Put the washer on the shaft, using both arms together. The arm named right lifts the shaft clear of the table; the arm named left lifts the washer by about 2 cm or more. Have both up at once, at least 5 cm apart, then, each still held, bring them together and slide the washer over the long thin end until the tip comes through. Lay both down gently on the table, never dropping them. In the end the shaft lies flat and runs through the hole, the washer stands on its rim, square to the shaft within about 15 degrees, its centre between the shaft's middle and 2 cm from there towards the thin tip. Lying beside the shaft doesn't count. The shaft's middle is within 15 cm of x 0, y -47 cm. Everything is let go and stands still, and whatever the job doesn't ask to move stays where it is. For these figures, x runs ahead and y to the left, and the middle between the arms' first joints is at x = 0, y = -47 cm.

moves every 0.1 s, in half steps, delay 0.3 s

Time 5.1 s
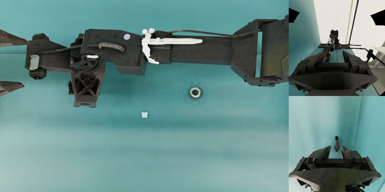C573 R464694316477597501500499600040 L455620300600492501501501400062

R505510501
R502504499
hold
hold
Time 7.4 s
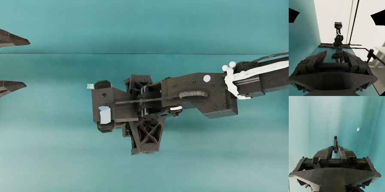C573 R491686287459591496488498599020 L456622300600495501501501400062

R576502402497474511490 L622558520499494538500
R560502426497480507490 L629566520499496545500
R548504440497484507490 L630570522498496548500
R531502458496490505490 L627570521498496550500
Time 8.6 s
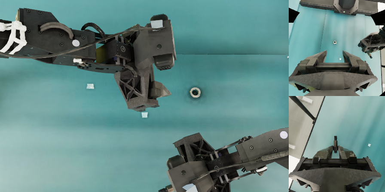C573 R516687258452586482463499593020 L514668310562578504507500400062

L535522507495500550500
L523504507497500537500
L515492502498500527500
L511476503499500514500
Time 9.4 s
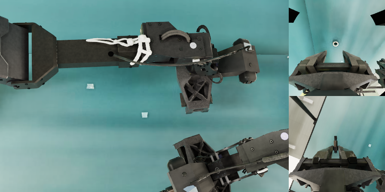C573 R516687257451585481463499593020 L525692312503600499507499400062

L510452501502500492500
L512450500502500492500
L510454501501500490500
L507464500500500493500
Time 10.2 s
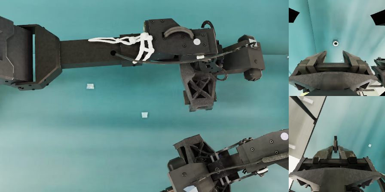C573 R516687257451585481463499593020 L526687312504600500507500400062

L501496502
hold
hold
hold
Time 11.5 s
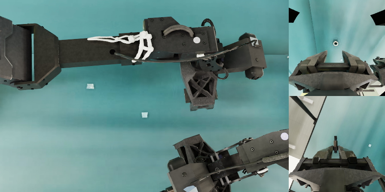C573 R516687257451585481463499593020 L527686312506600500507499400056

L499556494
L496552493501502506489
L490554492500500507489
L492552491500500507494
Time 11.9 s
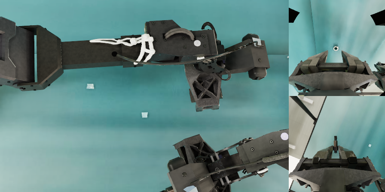C573 R516687257451585481463499593020 L532689313513599501507500400053

L492550491500502507500
L492552491500502507500
L493548492500502507500
L492544491500502507500
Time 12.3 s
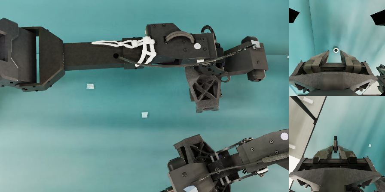C573 R516687257451585481463499593020 L532692313513599501508500400043

L492538491499502505500
L494530490
L492528491
L490530492500502507500
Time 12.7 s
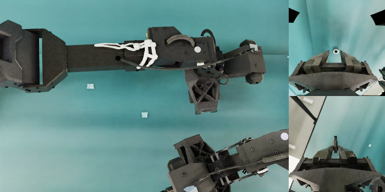C573 R516687257451585481463499593020 L532696313512599501508500400043

L489530493500500507500
L490526492
L493516492
L497510495
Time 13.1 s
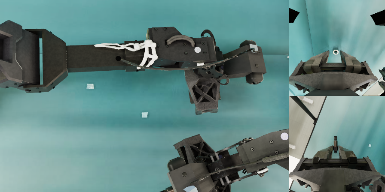C573 R516687257451585481463499593020 L532697313512599501508500400043

L497508499
hold
hold
hold
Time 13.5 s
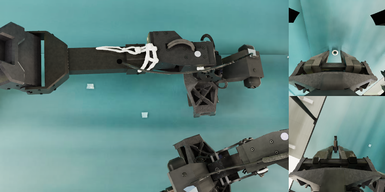C573 R516687257451585481463499593020 L531699312510599500507500400043

hold
L500500500502500499460
L500500500502500499460
L501498502500500500472
L500498500500500500477
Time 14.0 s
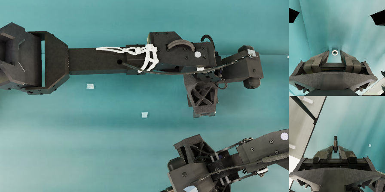C573 R516687257451585481463499593020 L531699312510600500507500400035

L500500500500500500477
L500496500500500500477
L500486500502500492490
L500474500501500483490
L498452497502500468490
L497432495503500454490
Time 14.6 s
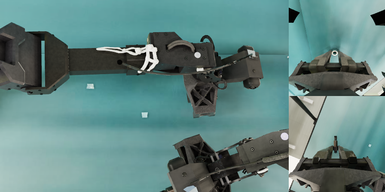C573 R516687257451585481463499593020 L531700312510599501507500400024

L491414489505502439490
L481410484505502431490
R500500516500504500490 L465424477505504427490
R501502532498508501490 L455438471503506428490
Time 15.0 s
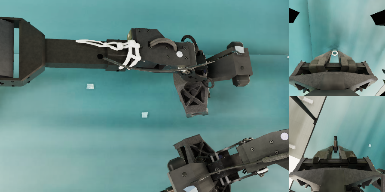C573 R516687257451585481463499593020 L529694312528596503507501400024

R503506566499516503490 L440456466503506428490
R500506593498524504490 L428470462504506430490
R502506618499532505490 L423484462506508436490
R504508631499536505490 L422494463504508441490
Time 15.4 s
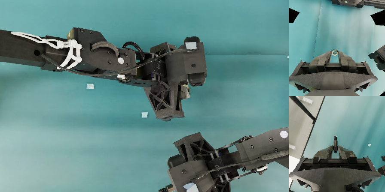C573 R516688259451585482465499594020 L523683308565576504506500400024

R506508625499534505490 L432502469503508454490
R504508615500532504490 L442504474501506462490
R506506590499526503490 L457506479499504475490
R506504571500520504490 L467512485501504486490
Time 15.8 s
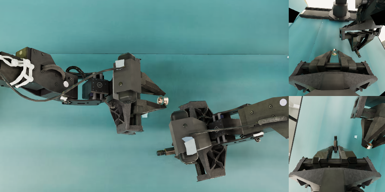C573 R516689279447584491482499598020 L510681301589546502502502400024

R506502548499514503490 L479518492
R506502534499510503490 L487518498
R506502517500506500490 L493518500
R506500510 L495518499
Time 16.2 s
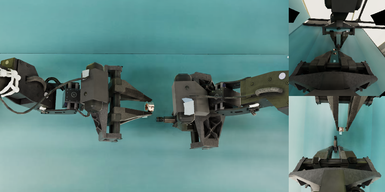C573 R516690294444583499497499600020 L503680298595531500499502400024

R506500506 L493518500
R505500504 L494516501
R505502504 L496512500
R505500504 L497508499
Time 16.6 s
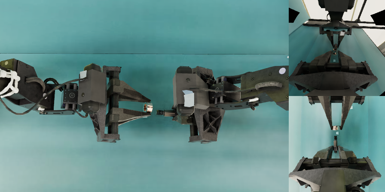C573 R516691297444583500499499600020 L503680298595531500499502400024

R507502503 L497504499
R503500505
hold
hold
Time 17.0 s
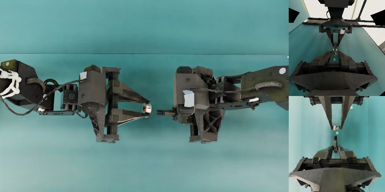C573 R516691297444583501499499600020 L502682298595532500499502400024

hold
hold
hold
hold
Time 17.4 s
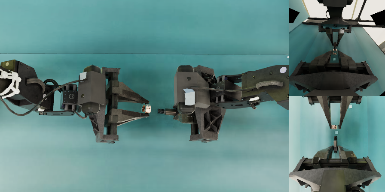C573 R517691297444583501500499600020 L502682298595532500499502400024

hold
L505506504499502498490
L509512506497504499490
L511514510
L516506511
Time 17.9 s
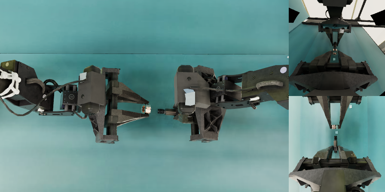C573 R517691297444583501500499600020 L502682298595532499498502400024

L520502506
L518498503
L516494504
L518492506
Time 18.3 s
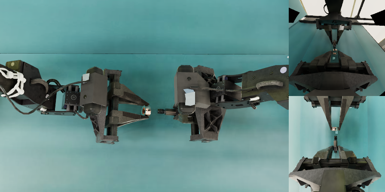C573 R517691297444583501500499600020 L502685297594533497496501400024

L516492504
L515492502
L514494503
L512494504
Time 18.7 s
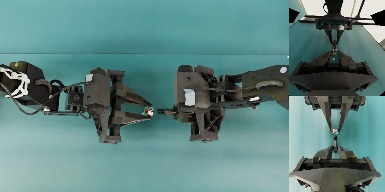C573 R517691297444583501500499600020 L504686297594533497496501400024

L514494503
L514494503
L512494504
L511494503
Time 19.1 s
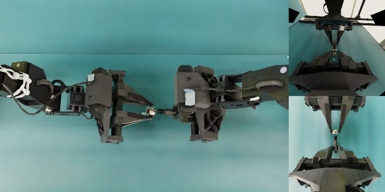C573 R517691297444583501500499600020 L505686298594533497496501400024

L511494503
L511492503
L509492504
L507496503
L505496504
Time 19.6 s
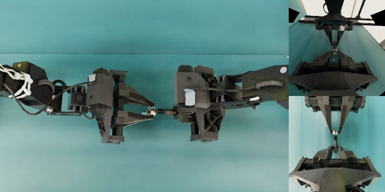C573 R517691297444583501500499600020 L505686298595533497497501400024

L502496503
hold
hold
hold
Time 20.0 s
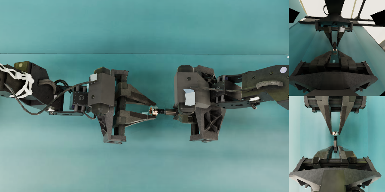C573 R517691297444583501500499600020 L506685298595532497497501400024

L503498501
L504500500
L507500500
L504502500
L503506501
L502506499
L503506501
L500508500
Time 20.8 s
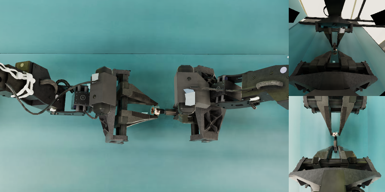C573 R517691297444583501500499600020 L507685298595531497497501400024

L500508500
L503508501
L504506500
L504502500
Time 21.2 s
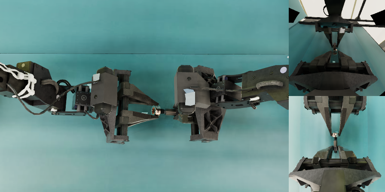C573 R517691297444583501500499600020 L507685298595531497497501400024

L504502500
L506502499
L503504501
hold
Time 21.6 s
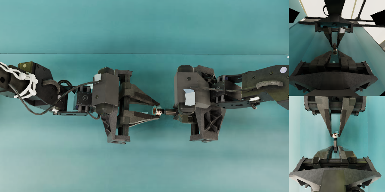C573 R517691297444583501500499600020 L508686298595531497497501400024

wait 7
L503498498
L507494500
L511496498
L513496499
L513498499
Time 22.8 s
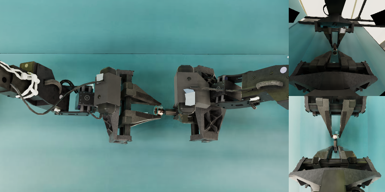C573 R517691297444583501500499600020 L509686298595532497497501400024

L515496498
L513498499500502493490
L513500499500502488490
L511502498501500486490
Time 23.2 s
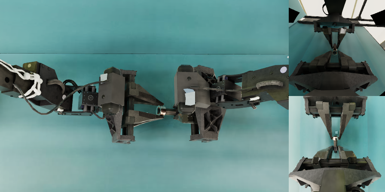C573 R517691297444583501500499600020 L510686298594533497497501400024

L508504498501500486490
L508500498501500486490
L508500498502500487490
R501506497 L505506497502500492490
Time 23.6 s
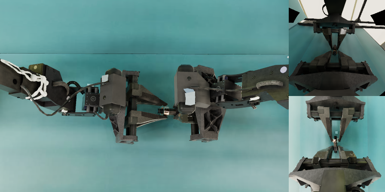C573 R517691298444583501500499600020 L512687298596527497497501400024

R501514497 L502512496
R502520499 L499518498
R503524498 L498522497
R502524499 L498522497
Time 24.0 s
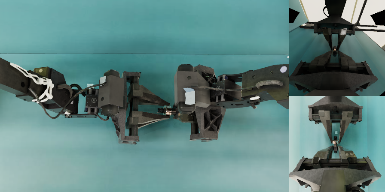C573 R516691298444583501500499600020 L514687298598520498497501400024

R503520498 L496518498
R503520498 L498518497
R505522497 L496520498
R503518498 L496514498
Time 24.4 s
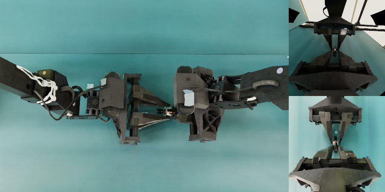C573 R516693298443582501500499600020 L514690298598520498498501400024

R503514498 L496510498
R505510497 L496508498
R505508497 L497506495
R505508497 L496504498
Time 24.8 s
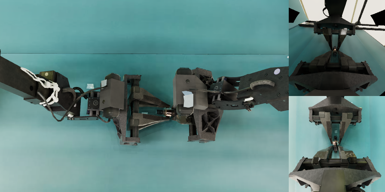C573 R516695298443582501500499600020 L514692298598519498498501400024

R505508497 L496504498
R503508498 L496504498
R505506497 L498504497
R505504497 L497502499
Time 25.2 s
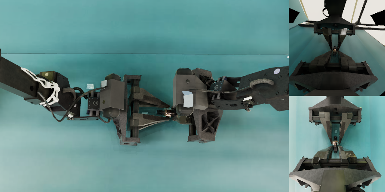C573 R516695298443582501501499600020 L514692298598520498498501400024

R503504498
hold
hold
hold
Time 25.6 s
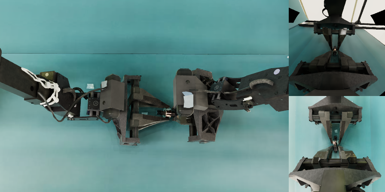C573 R516696298444583501501499600020 L514693298598520498497501400024

L499500498500502500519
L499500498500502500519
L499500498500500500515
hold
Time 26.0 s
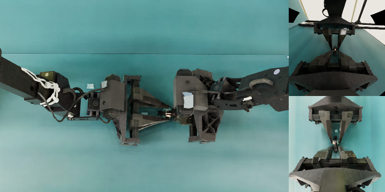C573 R517696298444583501500499600020 L514693298598520498497501400025

hold
hold
hold
L486494499
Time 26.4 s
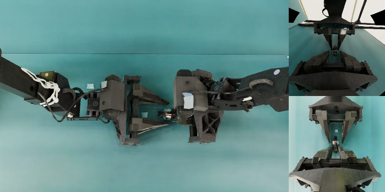C573 R517696297444583501500499600020 L514693298598520497497502400041

L472488500
R501502502500502496490 L453472500
R501502502499502491490 L444458501
R498502501501500490490 L450458502
R492498502504498491490 L460462503
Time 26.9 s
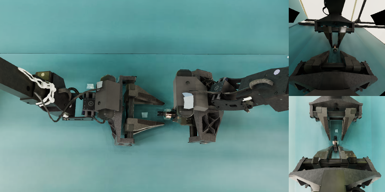C573 R517696297444583501500499600020 L510693298598522497497501400041

R492498502502496492490 L464466503
R491496501501498495490 L470468504
R491496501500500496490 L474474504
R489496502 L481480504
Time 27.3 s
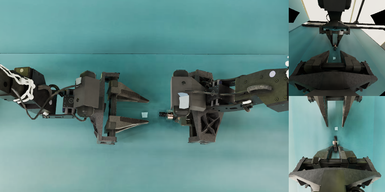C573 R518698297450587501501500600020 L501687298598521497497501400041

R491496501501502497490 L488486503
R491496501 L489488505
R491496501500500496490 L489488505
R493498500500500493490 L489486505
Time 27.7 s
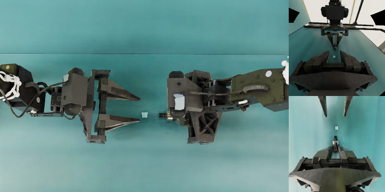C573 R518698297454589500500499600020 L497683298598520497497501400041

R496500500500500493490 L489488505
R498500501500500493490 L489490505
L493494504
L498498504
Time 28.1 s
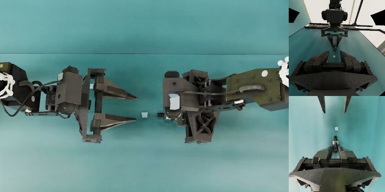C573 R517698297457590501500499600020 L495681298598520497497502400041

L499500505
R496498500 L499500505
L500500504
L500500504
